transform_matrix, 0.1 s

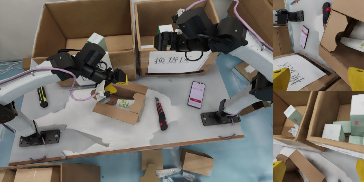R 231 -179 372, 64 42 -64, 22 -90 -37, 89. L 123 27 251, -18 -70 -69, -1 70 -72, 73. Camera -205 -24 865, 44 -3 -90, -11 -99 -2
right matrix: 0.734 0.224 0.642 0.231 -0.097 -0.900 0.425 -0.179 0.673 -0.373 -0.639 0.372; gripper: 0.089
left matrix: -0.983 -0.006 -0.182 0.123 0.126 0.699 -0.704 0.027 0.132 -0.716 -0.686 0.251; gripper: 0.073

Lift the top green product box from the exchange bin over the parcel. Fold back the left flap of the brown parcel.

right matrix: 0.716 0.188 0.673 0.254 -0.048 -0.947 0.316 -0.206 0.697 -0.259 -0.669 0.368; gripper: 0.094
left matrix: -0.983 0.016 -0.182 0.133 0.142 0.696 -0.704 -0.003 0.116 -0.718 -0.686 0.243; gripper: 0.074
